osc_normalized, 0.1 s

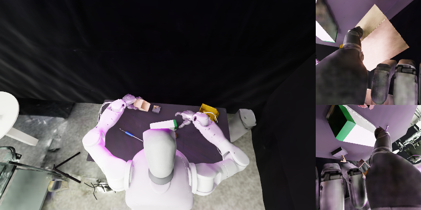R 444 -141 160, -11 41 -90, -97 -25 0, 91, tips -58 -46 198, -57 -155 198, -25 -78 97, -4 -80 91, 14 -84 82. L 593 208 163, 19 -37 -91, 91 -29 30, 69, tips -51 64 196, -54 151 195, -22 83 95, -3 85 90, 15 90 78. Camera -93 -1 1357, 50 3 -87, 4 -100 -1

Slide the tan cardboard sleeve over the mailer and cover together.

[0.000, 0.000, 0.000, 0.000, 0.000, 0.000, -0.95, 0.000, 0.000, 0.000, 0.000, 0.000, 0.000, 0.000, 0.000, 0.000, 0.000, 0.000, 0.000, 0.000, 0.000, 0.000, 0.002, 0.004, 0.000, 0.006, 0.000, -0.001, -0.16, 0.000, 0.000, 0.000, 0.000, 0.000, 0.000, 0.000, 0.000, 0.000, 0.000, 0.000, 0.000, 0.000, 0.000, 0.000]
